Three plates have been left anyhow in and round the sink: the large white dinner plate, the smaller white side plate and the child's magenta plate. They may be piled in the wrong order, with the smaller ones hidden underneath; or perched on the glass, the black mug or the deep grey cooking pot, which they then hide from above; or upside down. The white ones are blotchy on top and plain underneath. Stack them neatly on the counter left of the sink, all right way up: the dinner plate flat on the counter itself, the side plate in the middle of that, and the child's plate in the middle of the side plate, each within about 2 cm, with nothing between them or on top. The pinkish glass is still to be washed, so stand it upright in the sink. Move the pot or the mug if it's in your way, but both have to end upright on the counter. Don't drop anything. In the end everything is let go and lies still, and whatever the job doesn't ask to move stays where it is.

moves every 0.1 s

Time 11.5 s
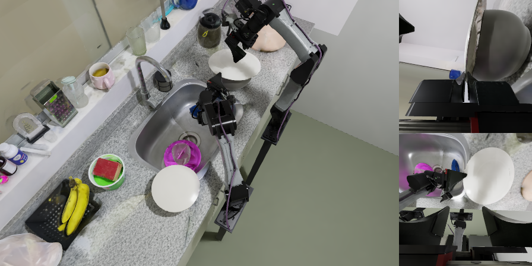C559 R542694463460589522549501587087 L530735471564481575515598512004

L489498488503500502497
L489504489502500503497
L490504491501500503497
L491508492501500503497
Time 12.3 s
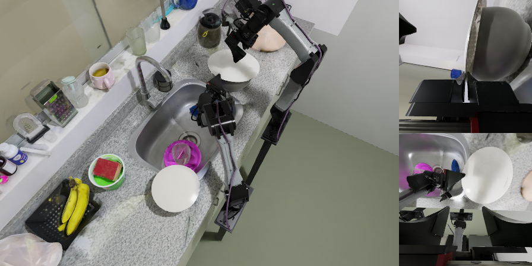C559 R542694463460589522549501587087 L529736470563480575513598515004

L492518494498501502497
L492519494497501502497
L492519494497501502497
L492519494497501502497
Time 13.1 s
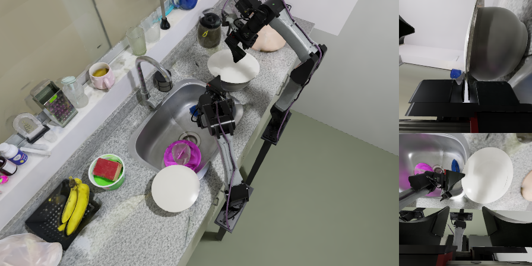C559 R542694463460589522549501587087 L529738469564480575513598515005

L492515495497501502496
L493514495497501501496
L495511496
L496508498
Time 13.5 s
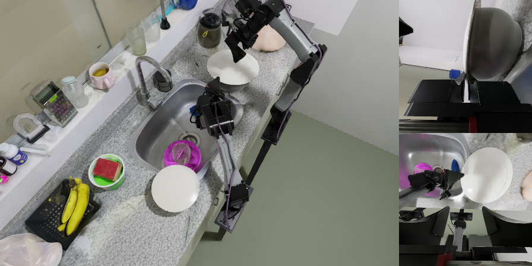C559 R542694463460589522549501587087 L528740468565482574512598514006

L496507498
L496505499
L497504500
L497503500
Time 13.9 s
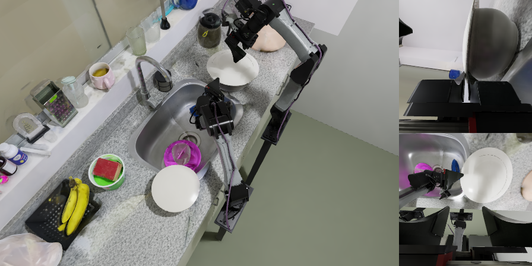C559 R542694463460589521549501587087 L528741468565482574511598514006

L497502501
L498502501
L498501501
L498501500
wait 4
R504507511499508500500
R508514522499516500500
R512520531498523500500
R513520536499527501500
R512518538500528501500
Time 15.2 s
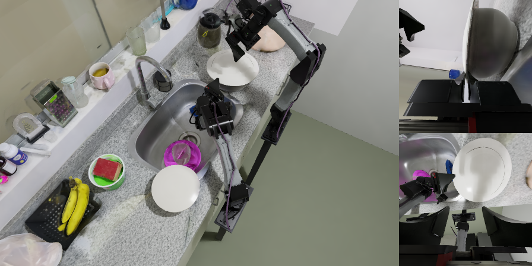C559 R545700470466591525565504576087 L528741468565483574511598514006

R511519539500528501500
R512521540500529501500
R512524541499529500500
R513524540498530500493
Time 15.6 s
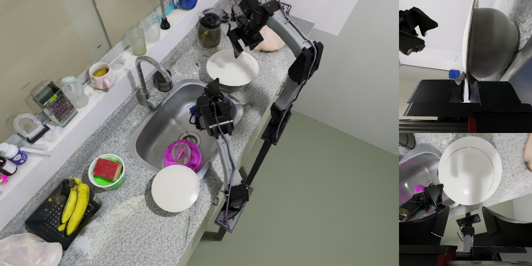C559 R549707481474591532583505555086 L528741467565483574511598514006

R513523540498530500493
R514523539498530499493
R515522538498530499500
R516522537498529499495
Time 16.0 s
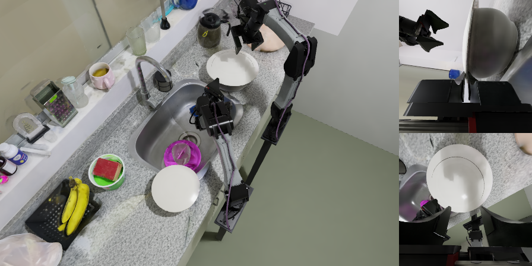C559 R553714492484593534595506530078 L528741467565483574511598514006

R517521536498530499500
R516519535498530499494 L500500501500499500529
R516517535499530499500 L500500501500499500529
R515513536500530499500 L501497501501500501523
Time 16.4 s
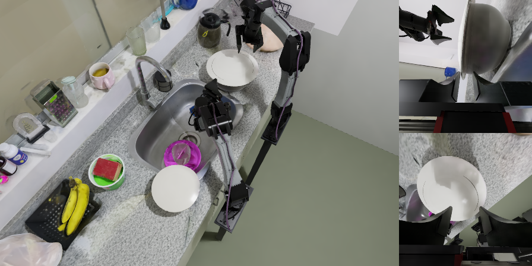C559 R558722501495595531600505503072 L525745467564486576514599507033

R515510536501530499500 L508487502506501503500
R515509536501531499500 L511484502507502503500
R516510534500531498500 L509484502507501503500
R517511531499531498500 L508485502506501504500
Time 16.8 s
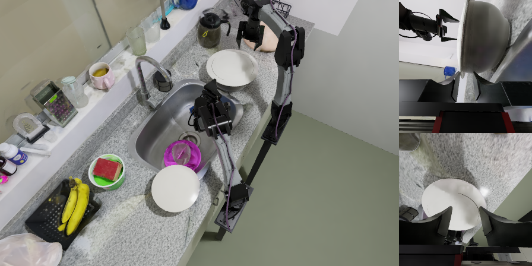C559 R561726512503595531597505476072 L525745467563486576514599507034

R518511528498531497500 L508487502506501504500
R520512525497531497500 L507487502505501504500
R521513523496531496500 L504488501504501503500
R521518519495528496500 L501489501504501502500
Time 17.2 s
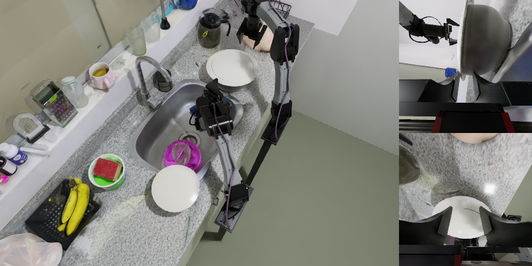C559 R565730522511595528587505450072 L527745468564485576512599509034

R520521515495525495500 L501489501503501502500
R517516507496518496500 L501489501503501502500
R512516501497512496500 L501491500503501502500
R509515497498507496500 L501492500
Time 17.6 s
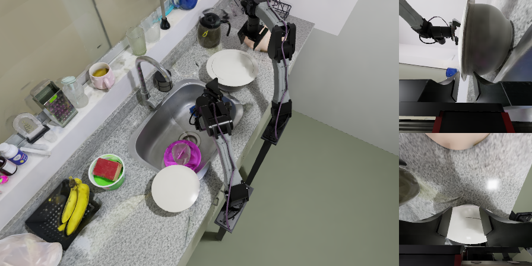C559 R567735526516596524578502438072 L527744468564485575512599510034

R508518495498505496500 L501493500
R508515496498504497500 L501494499
R506510499500503497500 L501495499
R505507501502503498500 L501495499
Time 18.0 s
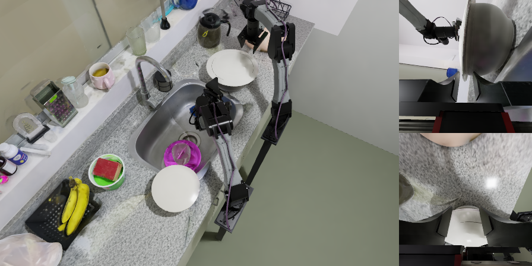C559 R568740525517596521577500436072 L526744468564485575511599511034

R505509498501502497500 L501495499
R505509498501502497500 L501495499
R504505499502502498500 L500495499
R504503500502502498500 L500495499
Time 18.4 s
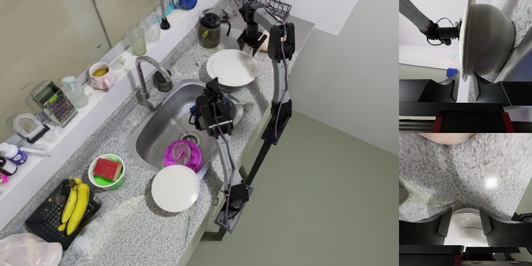C559 R568745524518596520577499436072 L527743468564485575511599511034

R505500499502502498500 L500496499
R505497499502502498500 L499497500
R505496498502502498500
R505494498502502498500
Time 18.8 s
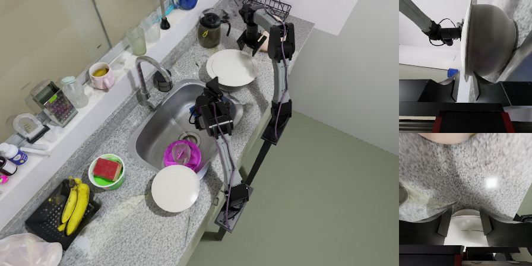C559 R568746524518596520577499436072 L527742468564484575511599512034

R505493498501502498500
R505492499502502498500
R503493499
R502494498
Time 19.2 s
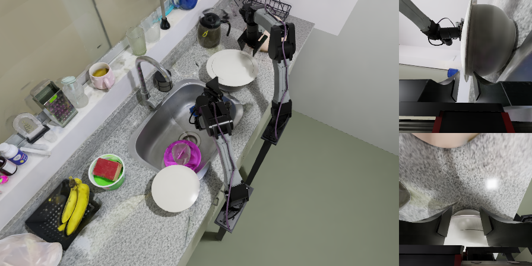C559 R569744525519596522576500435072 L527742468564484575511599512034

R501498498
R501502498
R501504498
R501504498
R500503498
R500503498
R500503498
R500502498
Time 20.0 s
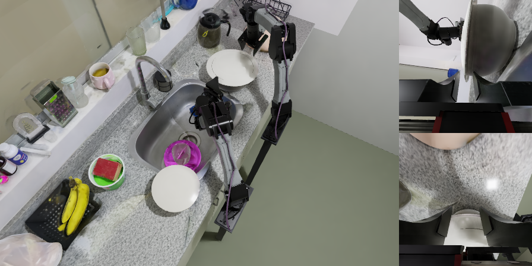C559 R569744524520595523575500434072 L527742468564484575511599512034

R500502499
R500502499
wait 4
R499502498
R497503497
R496503496
R495502495
R492500494
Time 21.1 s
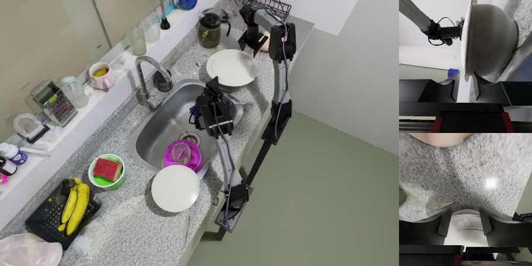C559 R569746523521596520575498434072 L527742468564484575511599512034

R490497493
R489494494
R489491495
R489490494
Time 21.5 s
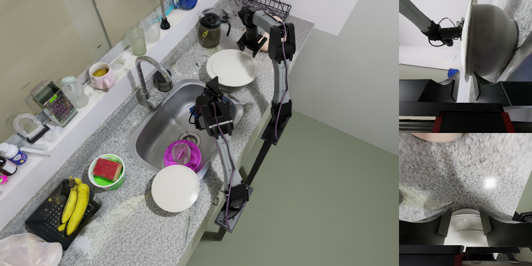C559 R568746521522595520575496433072 L527742468564484575511599512034

R487490492502499502500
R485490491502499503500
R485491490501499503500
R486492491501499503500
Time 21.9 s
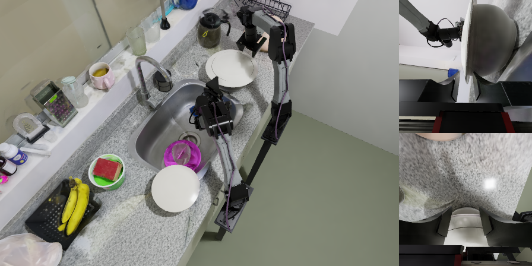C559 R567745521523595521575496434072 L527742468564484575511599512034

R488493493501499503500
R489494493500499504500
R489494494500499504500
R489494494500499504500
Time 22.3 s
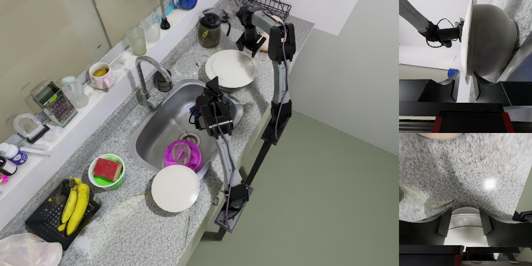C559 R567745520523595521575497434072 L527742468564484575511599512034

R490494495500499503500
R493496496
R496498497
R498500498
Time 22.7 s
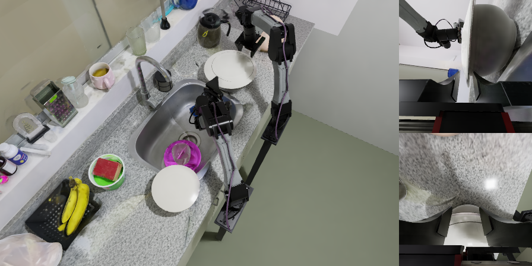C559 R565744519522595522575498434072 L527742468564484575511599512034

hold
hold
hold
R498500498
R497500496
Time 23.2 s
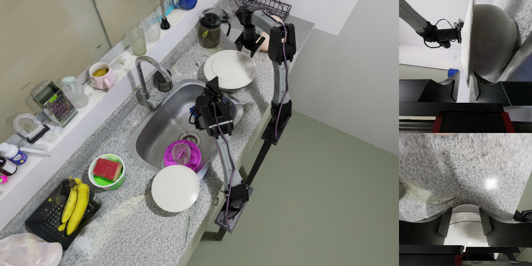C559 R565743519521595522575498434072 L527742468564484575511599512034

R497500496
R498500497
R505498506
R512496514
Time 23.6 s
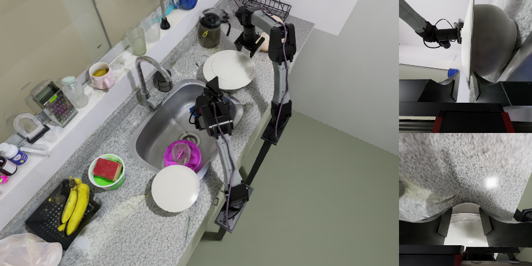C559 R564743518520596521575499434072 L527742468564484575511599512034

R518485520501495499495
R522475524502490498495
R524468522503483496492 L501501500500500499466
R523466516503477494494 L500501500500500499466
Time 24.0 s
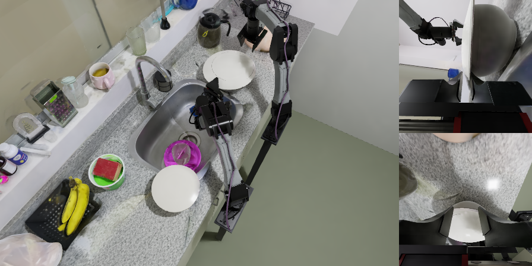C559 R566733522514596526581504441065 L527741468565483575510599514015

R518476511501480494500 L500501499500500500482
R517471510502478494494 L500508499496500499490
R518464511503477494495 L501509499496500499491
R518470511504481494500 L501509499496500499491
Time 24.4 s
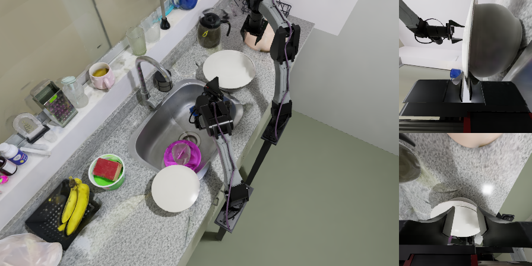C559 R567723522509595530591504459058 L527740468565482574510598515011

R519469511504480494494 L500509499496500499491
R519469509502478493494 L500509499496500499491
R518471511503481494500 L500509499496500499491
R516487512502487494500 L501507499497500499491
